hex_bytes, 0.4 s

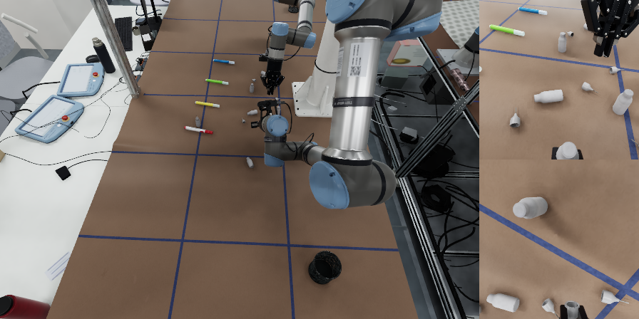R 157 943 1089, -10 92 -39, 90 25 36, 15. L 107 946 875, -9 71 70, 99 0 13, 20. Camera 1006, 0 82 57, 100 0 0

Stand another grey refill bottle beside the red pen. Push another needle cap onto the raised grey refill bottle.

5AF55D7EB9BD4A49E1FFF8047FF803800800800FFD
